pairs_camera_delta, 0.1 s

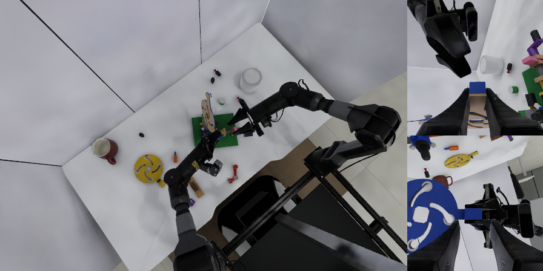R 107 -26 795, -82 51 27, 36 82 -44, 36. L 47 3 803, 63 -66 40, -3 50 87, 18. Camera 1022, 0 -20 -98

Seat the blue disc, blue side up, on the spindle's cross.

R: position x=-12 y=+5 z=+4 rotation rx=+0.0 ry=-0.4 rz=+0.1 | L: grip=-15
